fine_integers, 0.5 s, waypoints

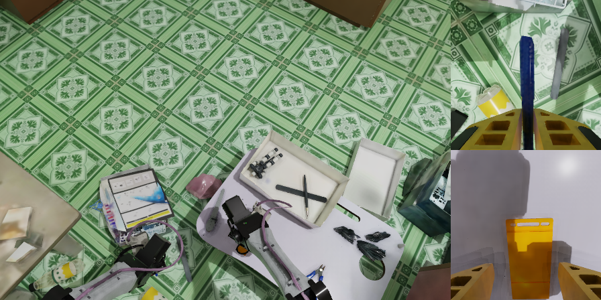R 341 -54 286, 8 -4 -100, -37 -93 0, 50. L 222 239 231, 19 10 -98, 57 -82 3, 8. Camera 159 -15 1321, 42 7 -91, 17 -99 0
34067,-5405,28623,30617,-5928,1391,4956,22173,23944,23103,-29447,-9255,-3327,826

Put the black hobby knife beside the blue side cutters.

39724,-10892,38303,31152,-2570,1769,4472,26411,14716,31705,-30842,-2755,-3046,440
